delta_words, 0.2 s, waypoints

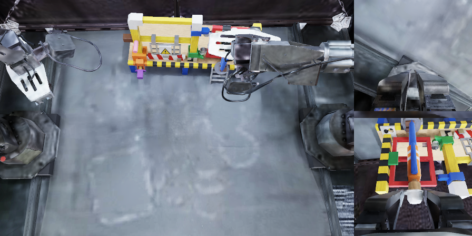R 146 543 396, 0 70 71, -100 -4 5, 29. L -315 574 254, 0 100 -1, 55 -1 -84, 4. Camera 787, 0 95 31, 100 0 0

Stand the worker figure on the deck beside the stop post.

R right 1 up 1 away 29 tipaway 1 close 29 L right 0 tipaway 0 close 1
